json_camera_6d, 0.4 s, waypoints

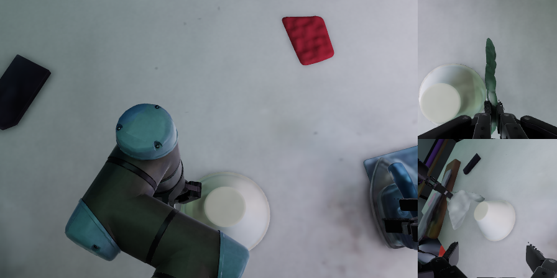R 318 130 794, -79 7 61, 58 -26 77, 87. L -77 117 864, 1 41 91, -100 -3 2, 9. Camera 1074, 0 -26 -96
{"right": {"position": [0.318, 0.130, 0.794], "rotation": [-0.215, -0.963, -0.163, 0.579, -0.260, 0.773], "gripper": 0.087}, "left": {"position": [-0.077, 0.117, 0.864], "rotation": [-0.040, 0.911, -0.411, -0.999, -0.034, 0.023], "gripper": 0.009}}

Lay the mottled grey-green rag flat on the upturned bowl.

{"right": {"position": [0.318, 0.130, 0.794], "rotation": [-0.215, -0.963, -0.163, 0.578, -0.260, 0.774], "gripper": 0.087}, "left": {"position": [0.057, 0.138, 0.909], "rotation": [-0.039, 0.948, -0.316, -0.997, -0.060, -0.057], "gripper": 0.000}}
